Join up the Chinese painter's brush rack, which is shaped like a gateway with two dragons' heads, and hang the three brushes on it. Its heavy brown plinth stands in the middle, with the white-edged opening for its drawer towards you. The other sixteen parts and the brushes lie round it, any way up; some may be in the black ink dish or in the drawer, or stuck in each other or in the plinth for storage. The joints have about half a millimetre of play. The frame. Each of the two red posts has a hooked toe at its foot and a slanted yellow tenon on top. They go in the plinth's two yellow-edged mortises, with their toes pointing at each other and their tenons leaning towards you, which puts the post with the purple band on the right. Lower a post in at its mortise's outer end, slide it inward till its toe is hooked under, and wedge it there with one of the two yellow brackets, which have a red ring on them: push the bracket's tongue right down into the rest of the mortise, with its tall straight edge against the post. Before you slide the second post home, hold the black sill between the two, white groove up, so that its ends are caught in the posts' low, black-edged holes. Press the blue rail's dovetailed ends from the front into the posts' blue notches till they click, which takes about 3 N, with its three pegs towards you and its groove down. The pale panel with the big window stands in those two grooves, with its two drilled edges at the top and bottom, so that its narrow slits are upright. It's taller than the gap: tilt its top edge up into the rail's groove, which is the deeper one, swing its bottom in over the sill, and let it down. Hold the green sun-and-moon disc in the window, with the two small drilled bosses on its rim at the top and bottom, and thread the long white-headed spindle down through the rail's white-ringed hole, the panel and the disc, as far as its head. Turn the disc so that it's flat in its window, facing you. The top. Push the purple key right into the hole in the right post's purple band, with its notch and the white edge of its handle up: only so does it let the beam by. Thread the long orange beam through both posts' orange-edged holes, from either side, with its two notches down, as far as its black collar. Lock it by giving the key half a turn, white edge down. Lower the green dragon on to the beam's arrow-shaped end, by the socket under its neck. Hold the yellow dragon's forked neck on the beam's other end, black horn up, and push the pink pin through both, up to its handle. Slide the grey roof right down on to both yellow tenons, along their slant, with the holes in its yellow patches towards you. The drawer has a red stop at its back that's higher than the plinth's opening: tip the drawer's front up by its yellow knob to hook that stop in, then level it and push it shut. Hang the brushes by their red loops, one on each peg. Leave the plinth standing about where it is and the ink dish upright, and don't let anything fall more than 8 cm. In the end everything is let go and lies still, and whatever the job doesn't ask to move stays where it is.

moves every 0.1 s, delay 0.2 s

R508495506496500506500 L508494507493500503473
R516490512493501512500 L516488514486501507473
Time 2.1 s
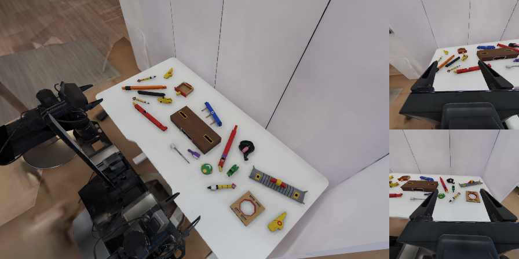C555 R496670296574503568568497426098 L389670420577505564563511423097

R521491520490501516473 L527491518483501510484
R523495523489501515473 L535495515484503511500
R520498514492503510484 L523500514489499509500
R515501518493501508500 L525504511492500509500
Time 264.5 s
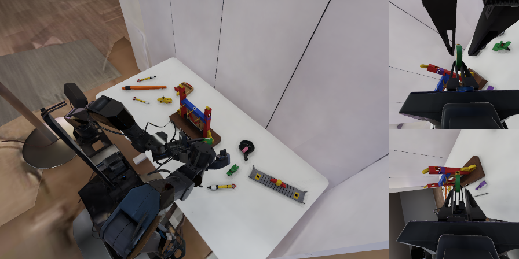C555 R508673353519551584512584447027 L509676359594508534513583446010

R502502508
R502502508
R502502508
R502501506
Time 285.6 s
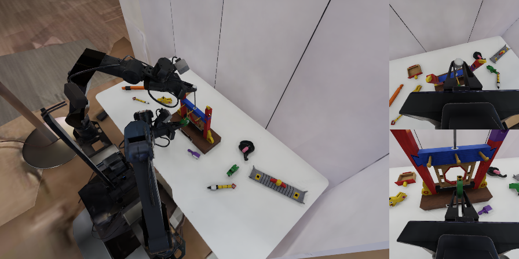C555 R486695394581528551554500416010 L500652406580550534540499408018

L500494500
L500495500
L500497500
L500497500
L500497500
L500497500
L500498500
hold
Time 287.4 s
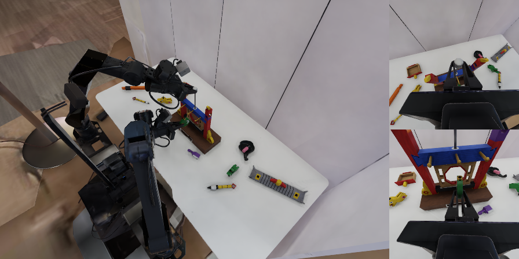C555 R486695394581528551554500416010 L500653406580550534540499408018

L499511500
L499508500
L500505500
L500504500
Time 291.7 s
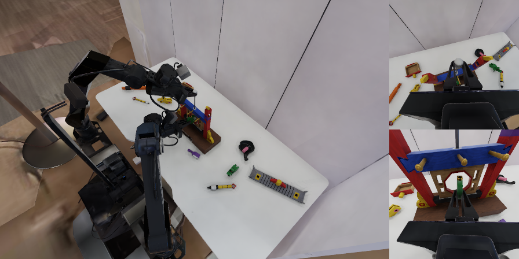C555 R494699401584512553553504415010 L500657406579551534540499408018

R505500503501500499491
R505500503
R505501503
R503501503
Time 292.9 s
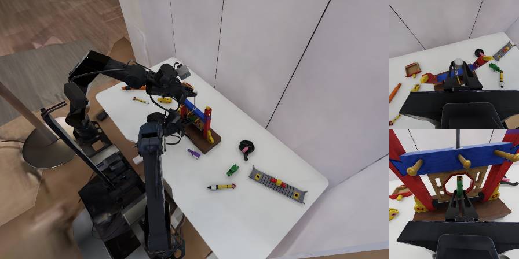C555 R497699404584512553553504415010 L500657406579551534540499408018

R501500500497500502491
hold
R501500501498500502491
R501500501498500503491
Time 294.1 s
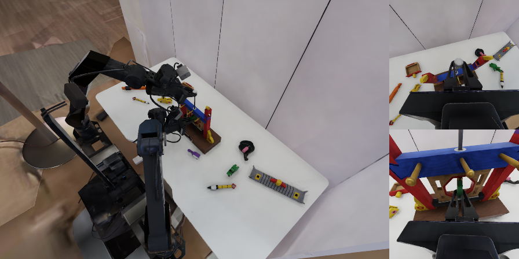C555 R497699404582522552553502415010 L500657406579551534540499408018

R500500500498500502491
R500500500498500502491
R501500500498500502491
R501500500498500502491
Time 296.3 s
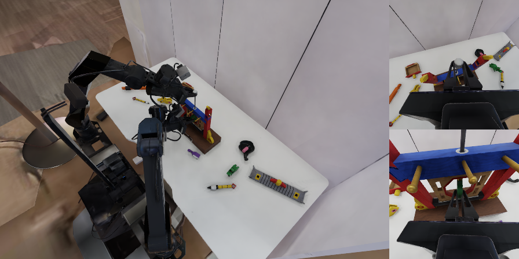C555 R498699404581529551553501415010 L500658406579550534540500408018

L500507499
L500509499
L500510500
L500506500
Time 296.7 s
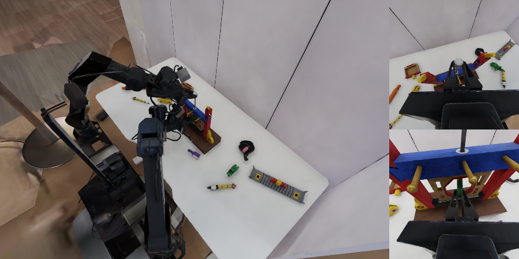C555 R498699404581529551553501415010 L500660405580550533538500408018

L500506500
L500507500
L500507500
L500508500
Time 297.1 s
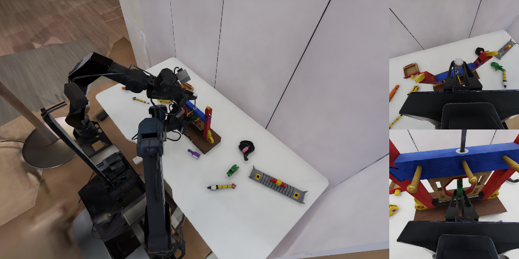C555 R498699404581529551553501415010 L500662405580550533538500408018

L500509500
L500507500
L500505500
L500502500
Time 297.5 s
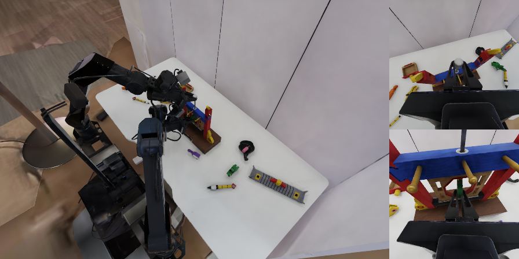C555 R498699404581529550553501415010 L500664405580550533538500408018

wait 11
R501500500500500500515
R500500500500500500515
R500500500500500500512
hold
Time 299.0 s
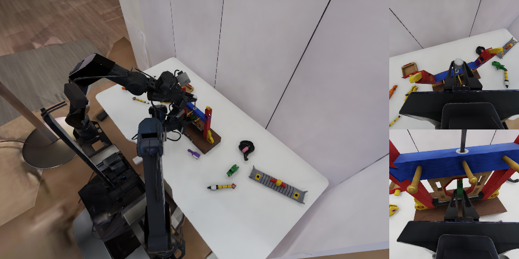C555 R498699404581529550553501415022 L500664405580550533538500408019

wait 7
R488496493
R475493486
R477493488
R481491484
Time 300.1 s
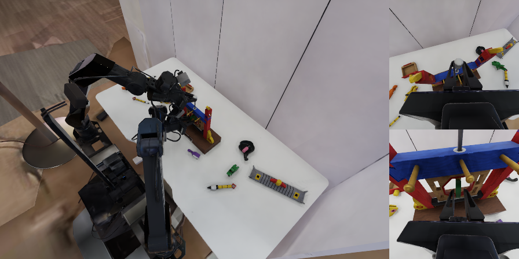C555 R495699402582529549551501414023 L500664405580550533538500408019

R488491475
R491488467
R491486465
R492487465
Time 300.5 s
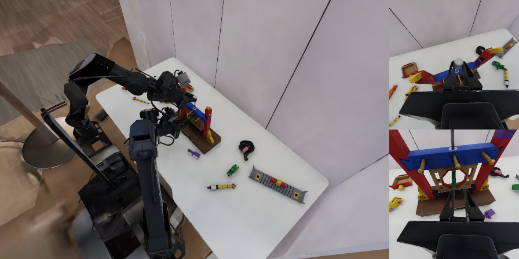C555 R490696393582529550552501414023 L500664405580550533538500408019

R495486465
R496486464
R498485465
R501480463
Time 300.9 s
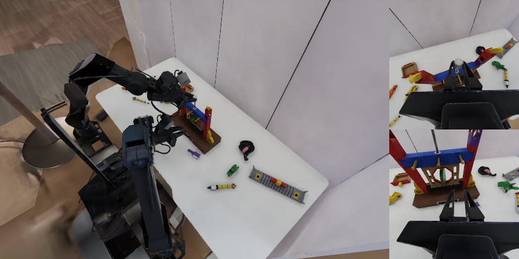C555 R488691380582529550552501415023 L500664405580550533538500408019

R503475459
R508475469
R511478482
R512485496
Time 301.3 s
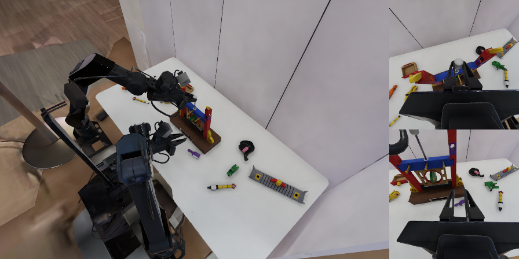C555 R489682366581529550552501415023 L500664405580550533538500408019

R511491503
R508494506
R507494506
R505498506
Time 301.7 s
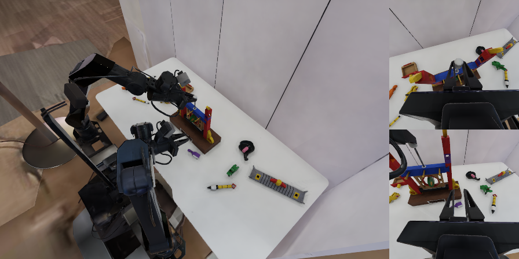C555 R492679366581529550553500415023 L500664405580550533538500408019

R504501506
R504504506
R504506506
R503504503
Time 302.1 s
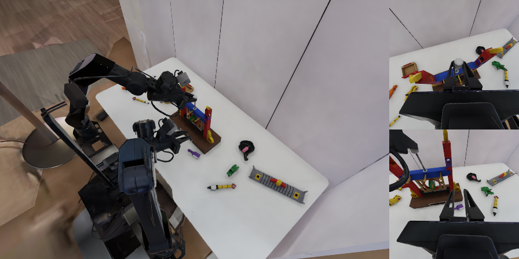C555 R494678368581529551553501415023 L500664405580550533538500408019

R502502501
hold
hold
L501506500500500501507
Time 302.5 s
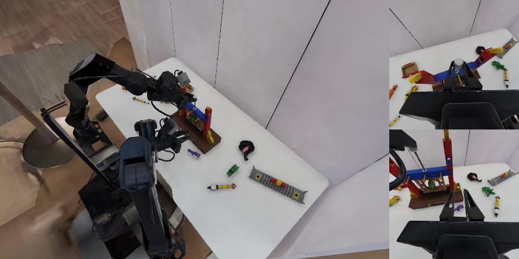C555 R494679369581529551553501415023 L500664405580550533538500408019

L501512501499500502500
L501511501
L500512500
L500511500
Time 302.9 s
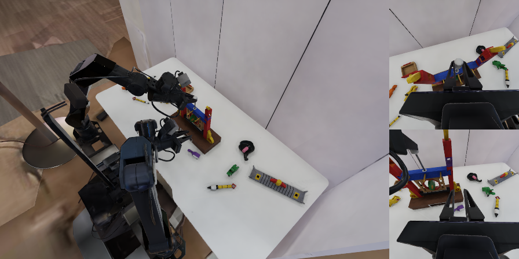C555 R495679369581529551553501415023 L501667405579551533538501407019

L500512500
L500508500
L500508500
L500509500
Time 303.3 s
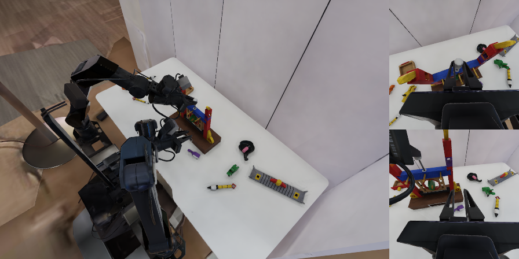C555 R495679369581529551553501415023 L501670405579551533538501407019

L500511500
L500511500
L500507500
L500504500
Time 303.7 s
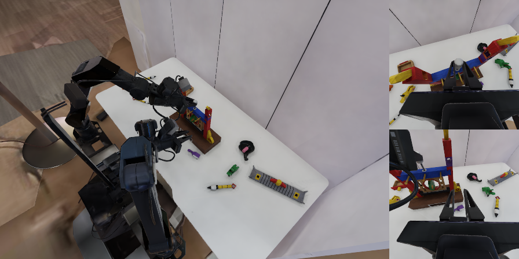C555 R495679369581529551553501415023 L501672405579551533538501407019

L500502500
L500502500
L500502500
L500502500
L500502500
L500502500
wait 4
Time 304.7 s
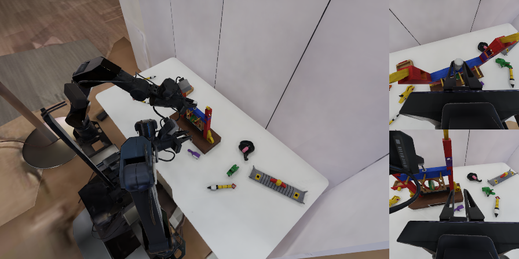C555 R495679369581529551553501415023 L501673405579551533538500407019

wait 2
L500505499501500501500
L499508499
L499510500502500502500
L499506501
L499507501
L499510501
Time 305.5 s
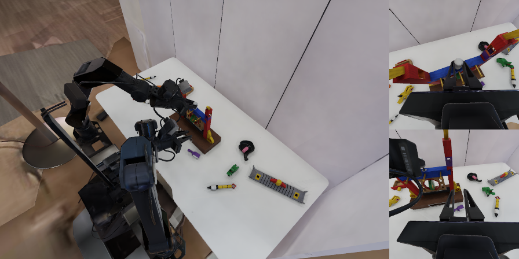C555 R495679369581529551553501415023 L501675405579552533538501407019

L499512500
L498512500
L498511500
L498509500
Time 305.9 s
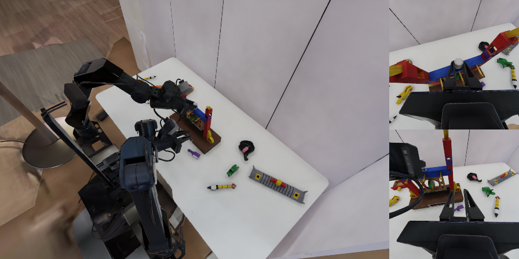C555 R495679369581529551553501415023 L501676406580550533538500408019

L499506500
L499503500
L499503500
L499503500
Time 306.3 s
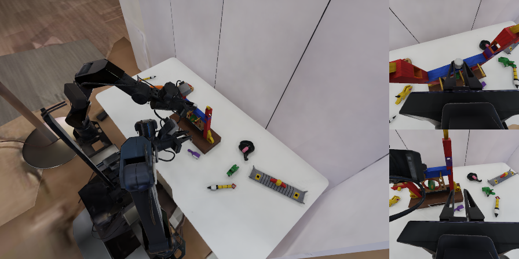C555 R495679369581529551553501415023 L501678405579551533538501408019

L499503500
L499503500
L499503500
L499503500
L499503500
L499502500
L499502500
L499502500
L500502500
L500502500
L500502500
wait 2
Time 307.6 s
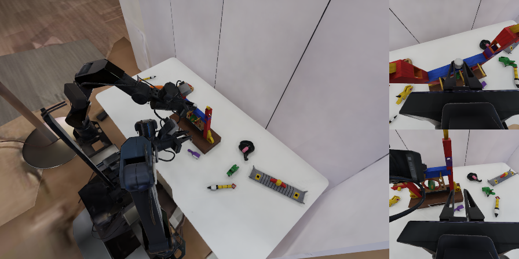C555 R495679369581529551553501415023 L500678405579552533538502407019

L500502500500500500514
L500502500500500500513
L501497500499500499509
L501496499
L501496499
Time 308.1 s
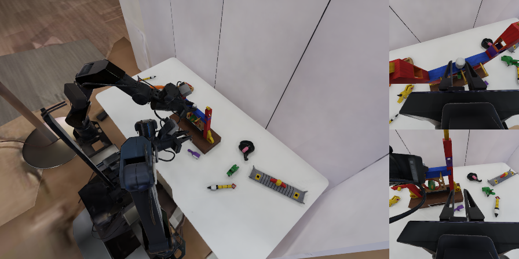C555 R495679369581529551553501415023 L500679406578553534539503408030

L501496499
L501497499
L501497499
L501497499
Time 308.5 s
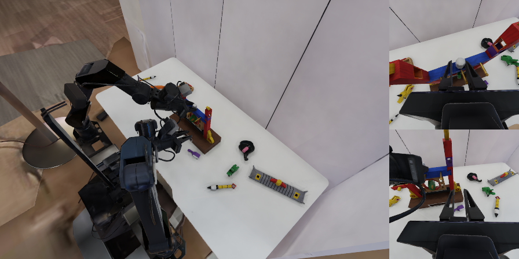C555 R495679369581529551553501415023 L500679406578553534538503408031

L501497499
L501497500
L501497500
L501497500
L501497500
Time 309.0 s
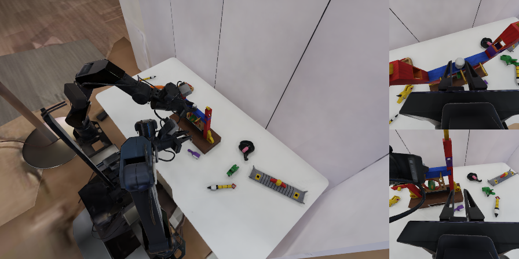C555 R495679369581529551553501415023 L500679406578553533537503407031

L500498500
hold
L500498500
L500498502
L500497502
R496497502500499500500 L488492496
R492495504500498501500 L477486491
R492505515500496502505 L472482493
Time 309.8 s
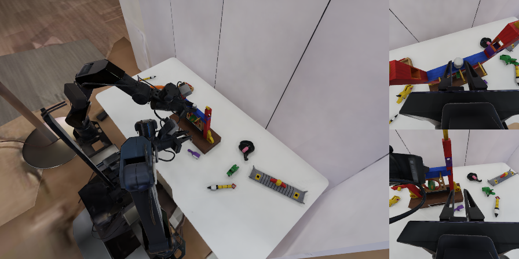C555 R495679369581529550553501415023 L499679405578553533537502407031

R494516525499494503505 L473480500
R497517519498496502500 L482487504
R499519518498497501500 L481488512
R499520523499495501500 L476487519
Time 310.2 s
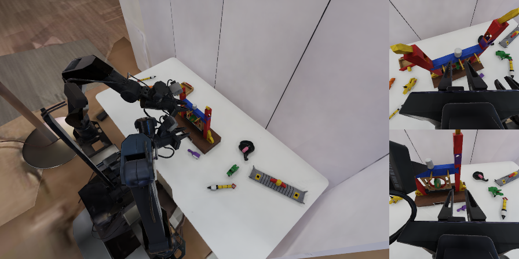C555 R492683376577533555558500418027 L490673402579553532536502407031

R500523525499495502500 L473486523
R502524522498496502500 L477488522
R503519521499497501500 L481495519
R503516518500498501500 L484498517
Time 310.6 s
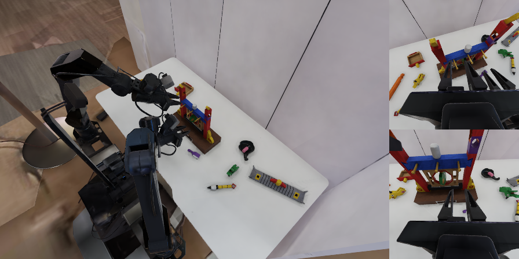C555 R492691384572535559563501422027 L481669409578553532537502407031

R503514515500498501500 L487499513
R502510511 L491497510
R503506509500499501500 L494500507
R504504509 L497502505
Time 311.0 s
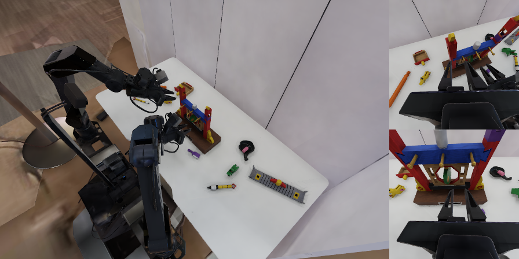C555 R493696390570536561565501424027 L476669414578554533537502407031

R505503508 L497503504
R504504507 L498503504
R503504507500499500500 L497503504
R503503507 L497503504
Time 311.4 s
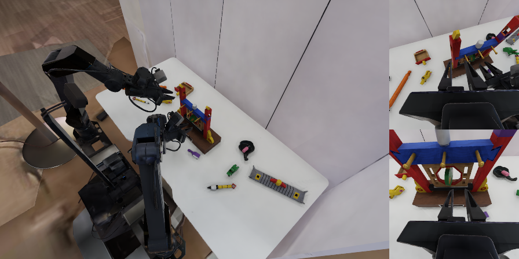C555 R494698393570537561566501425027 L475671415578553533538502407031

R504502506 L498503503
R502501503 L499500503
L499499502
hold
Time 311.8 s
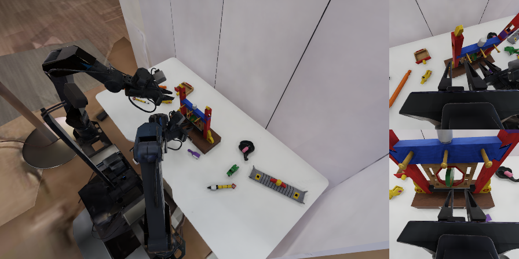C555 R495699395569537562566501425027 L475672416578553533538502407031

hold
hold
hold
hold
hold
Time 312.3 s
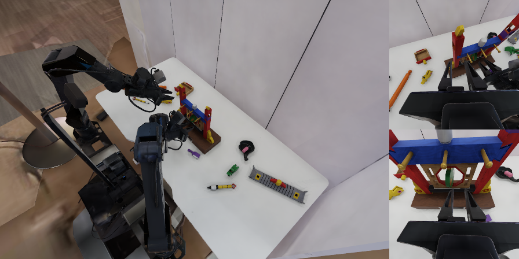C555 R495699395569537562566501425027 L474672416578553533538502407031

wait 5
R505501502
R510501504
R515502507
R516503509
R506502507
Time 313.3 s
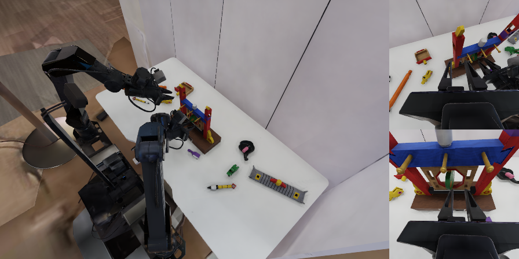C555 R498699396569537563567501426027 L474672417578553533538502407031

R496501504
R491501504
R491501506
R493502507
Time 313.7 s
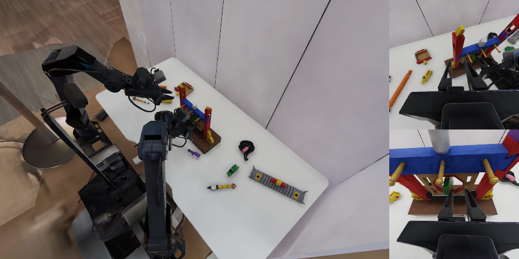C555 R499699399569537562566502425027 L474672417578553533538502407031

R495501507
R497501507
R499501508
R500502505
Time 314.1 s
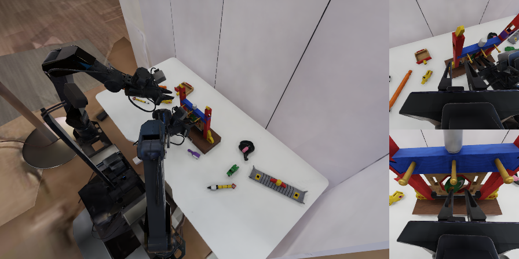C555 R497699402569537562566502425027 L474672417578553533538502407031

R502502504
R504502504
R505501504
R503502502
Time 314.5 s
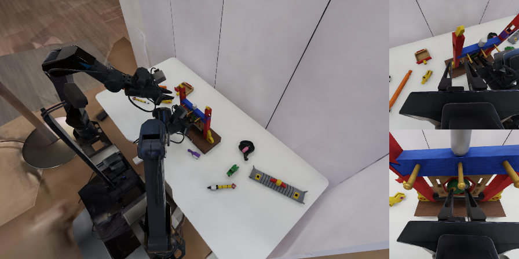C555 R497699404569536562566502425027 L474672417578553533538502407031

R502502500
R501502500
R501502499
R501502499
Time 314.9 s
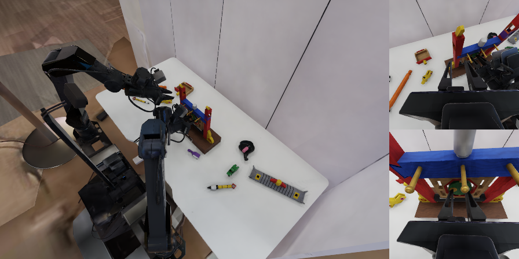C555 R498699405569536562566502425027 L474672417578553533538502407031

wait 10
R489498491 L500501494500504499500
R477497482 L500502489500507499500
R479497486 L499502491500505500500
R482490487 L501513486499509499500
R489487481502499500500 L503523478499515498500
R493488484 L501523484499511500500
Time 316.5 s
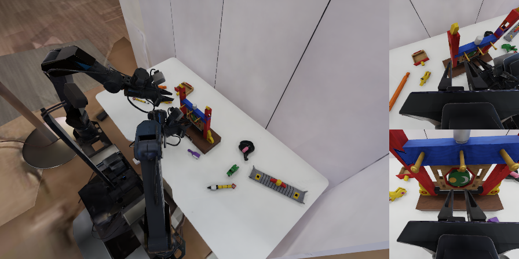C555 R492699399569537562567501425027 L475672413582551525528501404031

R495483482 L501525486499509502500
R497478475 L504522484499512500500
R497474471 L503524483500512499500
R499473471 L503529484500512500500
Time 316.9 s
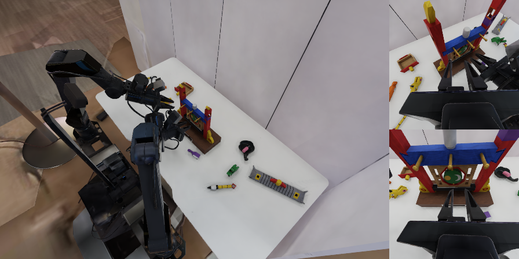C555 R492694391569537562566501425027 L476679406586549509511500401031

R501474471 L503529483499513500500
R503474471500500500500 L504529484499512500500
R505475470 L504531483499512500500
R506477469 L505534481499514500500
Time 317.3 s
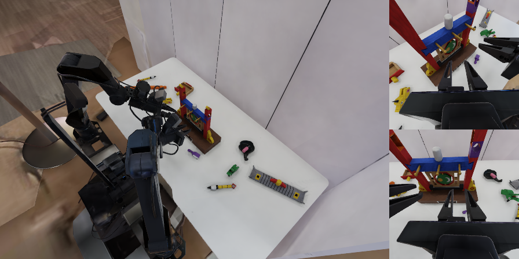C555 R493685380569537562566501425027 L478688399588547493493499400031

R504481474 L503530484499512501500
R503491483 L505531484499512501500
R501499490 L507531481499514499500
R501504494 L507528484500511499500
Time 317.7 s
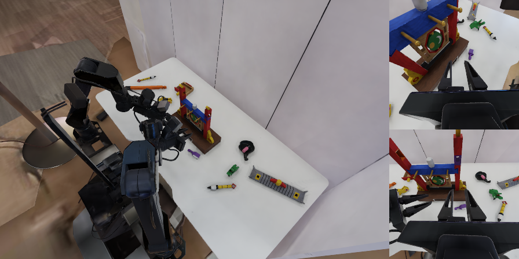C555 R494678371569536562566502425027 L480698391586546476474498403031

R500502497 L507530483500511500500
L508526481499512499500
L508526482499511499500
L505520487500507500500
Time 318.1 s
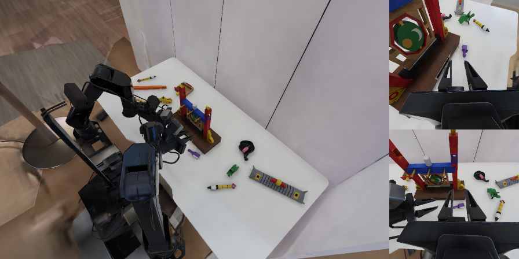C555 R495679369569536562566501425027 L482708385582544462459498409031

L506515489500505499500
L507512489500505499500
L507511490500505500500
L505511492499504501500
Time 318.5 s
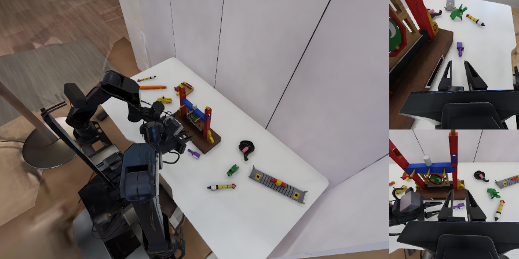C555 R495679369569536562566502425027 L484714381579543455451499413031

L505508493499503500500
L504508494
L503507493500503500500
L503507493500503499500
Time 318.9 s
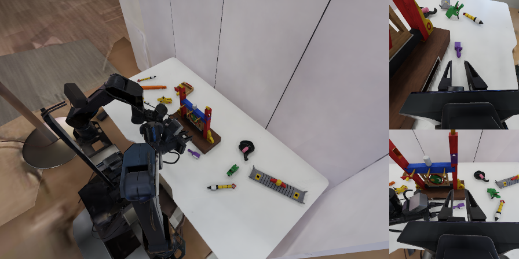C555 R495679369569536562566502425027 L486718379577543452448498415031

L504507494
L502506496
L501503497
L501500498
